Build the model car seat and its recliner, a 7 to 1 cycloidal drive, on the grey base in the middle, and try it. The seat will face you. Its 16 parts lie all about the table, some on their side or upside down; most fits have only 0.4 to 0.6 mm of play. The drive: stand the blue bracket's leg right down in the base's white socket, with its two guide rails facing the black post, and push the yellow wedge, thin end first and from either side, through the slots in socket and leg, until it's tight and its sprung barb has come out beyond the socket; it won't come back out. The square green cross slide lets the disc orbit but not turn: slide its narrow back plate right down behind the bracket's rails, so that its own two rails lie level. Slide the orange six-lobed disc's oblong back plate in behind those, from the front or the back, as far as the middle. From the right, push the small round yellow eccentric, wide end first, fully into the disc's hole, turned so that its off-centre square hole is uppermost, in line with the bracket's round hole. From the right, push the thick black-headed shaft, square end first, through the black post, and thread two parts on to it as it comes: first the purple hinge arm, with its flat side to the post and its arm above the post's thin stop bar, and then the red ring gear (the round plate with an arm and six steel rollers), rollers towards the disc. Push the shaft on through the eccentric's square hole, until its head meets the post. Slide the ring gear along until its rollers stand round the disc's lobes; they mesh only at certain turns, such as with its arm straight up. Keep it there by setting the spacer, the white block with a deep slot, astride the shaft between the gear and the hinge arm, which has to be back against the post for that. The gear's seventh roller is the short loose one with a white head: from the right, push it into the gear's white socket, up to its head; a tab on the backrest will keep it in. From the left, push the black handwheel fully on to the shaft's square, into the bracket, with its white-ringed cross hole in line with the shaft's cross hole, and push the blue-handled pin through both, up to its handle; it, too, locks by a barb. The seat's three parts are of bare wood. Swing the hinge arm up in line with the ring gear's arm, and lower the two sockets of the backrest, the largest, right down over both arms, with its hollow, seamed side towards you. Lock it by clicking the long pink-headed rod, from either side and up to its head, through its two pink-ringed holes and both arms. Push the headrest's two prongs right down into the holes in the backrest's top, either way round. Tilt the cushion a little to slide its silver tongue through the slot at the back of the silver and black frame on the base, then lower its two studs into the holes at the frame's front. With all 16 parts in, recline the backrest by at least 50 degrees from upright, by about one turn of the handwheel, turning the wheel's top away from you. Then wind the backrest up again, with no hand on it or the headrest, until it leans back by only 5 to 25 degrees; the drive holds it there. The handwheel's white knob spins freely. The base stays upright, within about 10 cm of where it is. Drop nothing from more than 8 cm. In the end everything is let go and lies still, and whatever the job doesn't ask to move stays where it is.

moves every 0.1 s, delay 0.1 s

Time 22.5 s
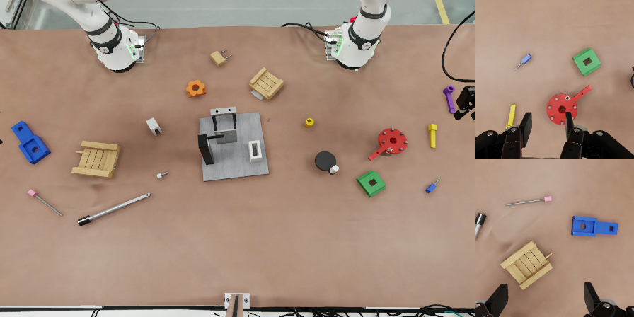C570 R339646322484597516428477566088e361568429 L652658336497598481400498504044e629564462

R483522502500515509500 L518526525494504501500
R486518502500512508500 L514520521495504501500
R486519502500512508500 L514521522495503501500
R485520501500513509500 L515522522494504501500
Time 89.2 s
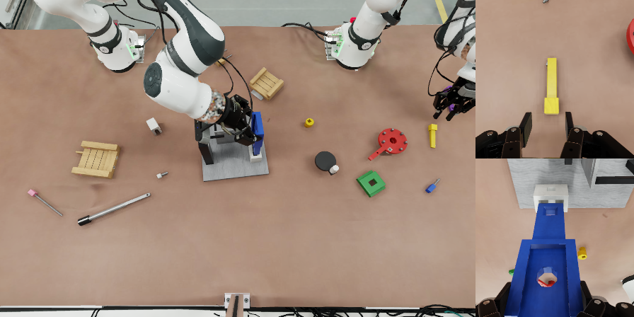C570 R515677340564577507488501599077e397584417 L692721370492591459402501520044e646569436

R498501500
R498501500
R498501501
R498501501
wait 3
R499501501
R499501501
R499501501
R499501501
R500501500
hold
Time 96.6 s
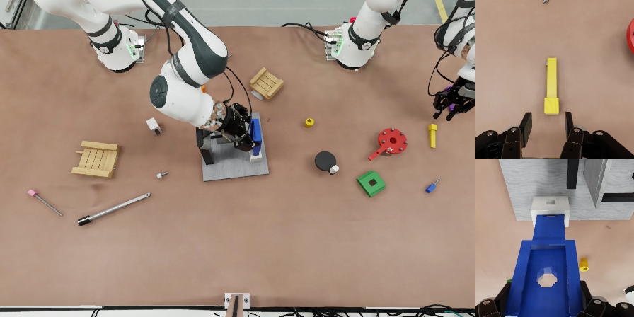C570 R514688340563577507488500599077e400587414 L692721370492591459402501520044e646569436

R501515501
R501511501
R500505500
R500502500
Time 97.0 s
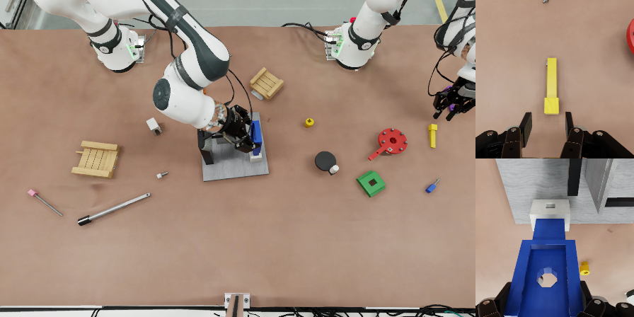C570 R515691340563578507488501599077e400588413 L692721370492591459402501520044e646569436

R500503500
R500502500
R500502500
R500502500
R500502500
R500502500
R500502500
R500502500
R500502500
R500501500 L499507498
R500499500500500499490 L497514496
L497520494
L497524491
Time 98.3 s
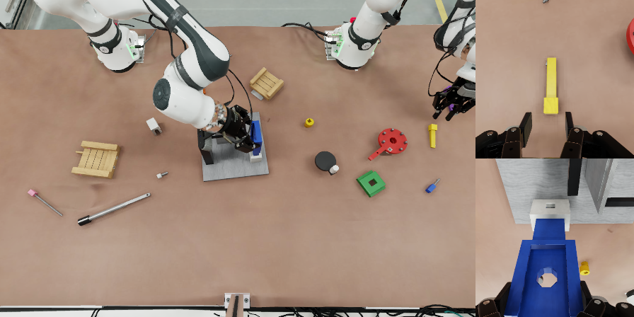C570 R515691340563578507488501599077e400588413 L692722370492590458402500520044e647570436

L499522489e529513489
L501520486e531514491
L503517486
L505515488
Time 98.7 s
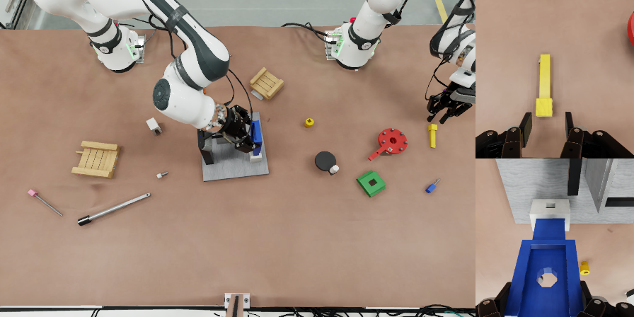C570 R515691340563577507488501599077e400588413 L690727370492591459402500520044e651572433

L505513489
L504513489e527512499
L503512489e528513500
L503510490
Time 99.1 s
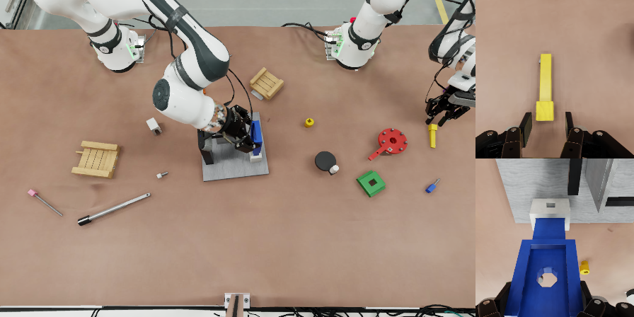C570 R515691340563577507488501599077e400588413 L690730368492591460402500520044e656574432

L504508491
L504507491
L504505491
L503504491
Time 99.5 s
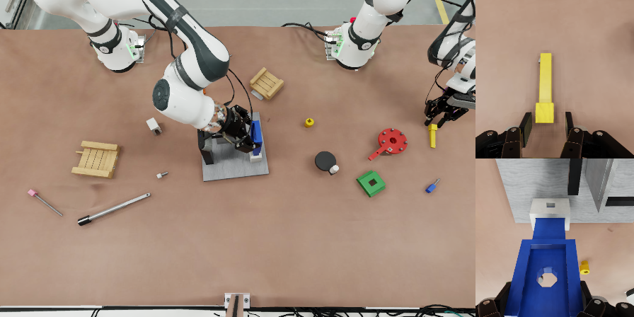C570 R515691340563577507488501599077e400588413 L690732368492591459402500520044e660575433

L503503492
L503503493
L503503493
L503503493
L502503494
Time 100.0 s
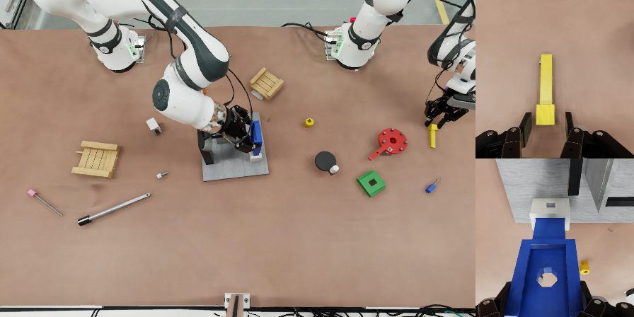C570 R515691340563577507488501599077e400588413 L690732367492591459402500520044e660576432

L502503496
L501502498
hold
hold
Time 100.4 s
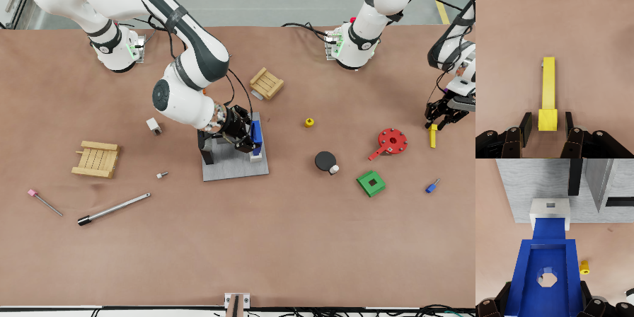C570 R515691340563577507488501599077e400588413 L691733366492591459402500520044e662577432

hold
hold
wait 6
R499500500500500501514 L500498501500499500460
R499500500500500501511 L500498501500499500460
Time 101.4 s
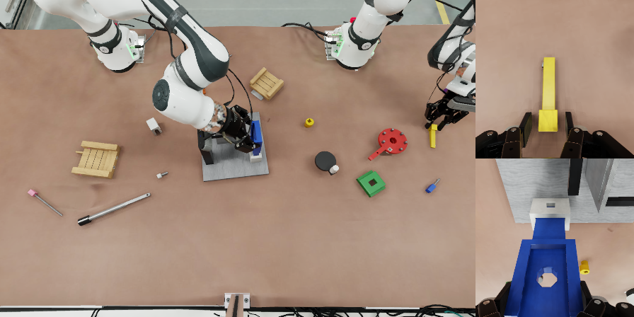C570 R515691340563577507488501599077e400588413 L691733366492591459402500520043e663577432

R499500500500500501511 L500498501500500500460
R500500501500500500507 L500498500500500500476
R500499502 L500498500500500500478
R500499502 L500498500500500500478
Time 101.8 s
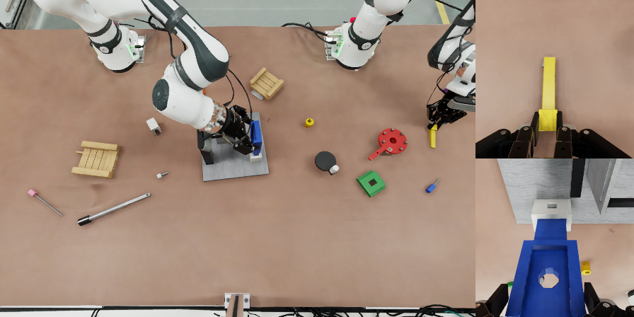C570 R514691340563577506489501599088e400588413 L691733366492591459402500519023e663577432

R500499502 L500498500500500500478
R500499502
R500499502
R500499502
R500499502
L498500501
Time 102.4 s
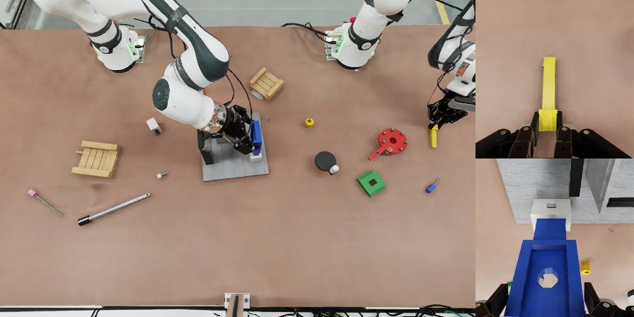C570 R515691340563577507488501599088e400588413 L691733366492591459402501519023e662577432

L498501501
L498501501
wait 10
R488485499 L499482500
R476471497 L498464500500501500490
R465466504500496501500 L493452500500505500490
R457467511500493501500 L487446502500508499490
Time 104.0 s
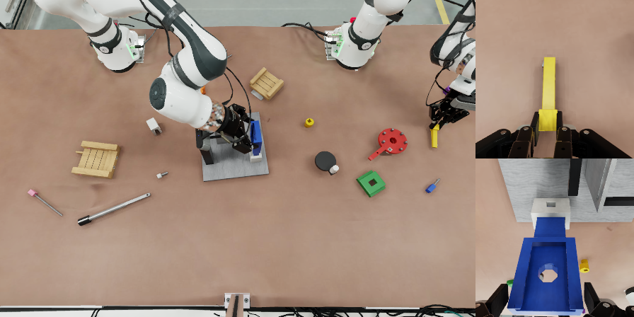C570 R513688340564577507488501599088e398586414 L691729364490590458402499520023e658574434

R453473518500491501500 L482446504500509498490
R464485516500493501500 L486461506501507498490
R467497523500491502500 L482468504501507498490
R470505529500488501500 L477473502500508499490
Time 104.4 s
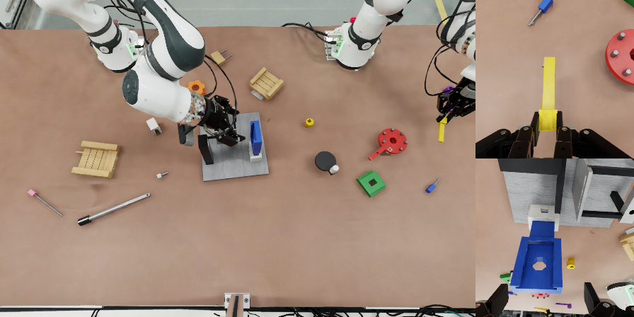C570 R501679343563576513479500598088e391579418 L686714364487590459404499528023e640567440

R468510534500486501500 L472473498500510499490
R474507526499489501500 L478478498500508499490
R473506527499489500500 L474481497500508498490e459498507
R473506530499488500500 L469485495500509499490e458500506
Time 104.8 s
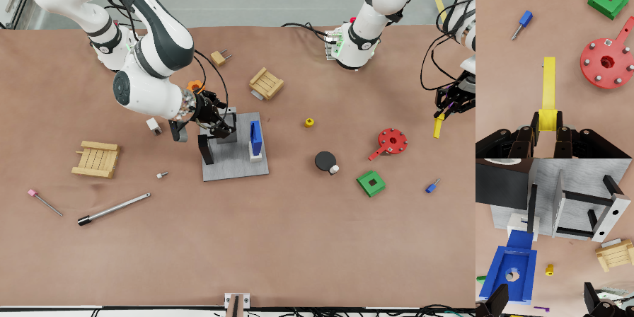C570 R493682352560577522466500594088e388576421 L677707364483590460407498536023e628565444

R470508535500486500500 L463486494500509499490
R476506528500489500500 L474489495499506499490
R475506528500488500500 L473489494498506499490
R473506530499487500500 L469490492497507499490
